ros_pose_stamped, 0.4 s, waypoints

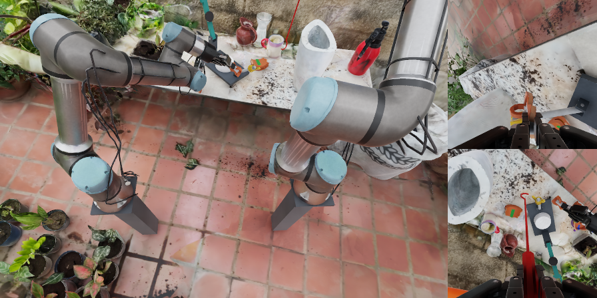R 499 -322 552, 48 29 -83, -41 91 8, 17. L 513 -94 172, 8 -79 -61, 62 52 -59, 9. Camera -355 -7 947, 49 -4 -87, -4 -100 2
right_pose: {position: {x: 0.4989, y: -0.3218, z: 0.5519}, orientation: {x: -0.191, y: 0.937, z: 0.098, w: 0.275}}
right_gripper: {position: 0.0171}
left_pose: {position: {x: 0.5127, y: -0.0942, z: 0.1716}, orientation: {x: 0.278, y: 0.854, z: -0.402, w: 0.180}}
left_gripper: {position: 0.0088}

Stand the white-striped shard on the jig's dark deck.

right_pose: {position: {x: 0.5418, y: -0.4445, z: 0.5828}, orientation: {x: 0.072, y: 0.951, z: 0.020, w: 0.300}}
right_gripper: {position: 0.0001}
left_pose: {position: {x: 0.6080, y: -0.0857, z: 0.1352}, orientation: {x: 0.554, y: 0.806, z: -0.190, w: 0.083}}
left_gripper: {position: 0.0001}
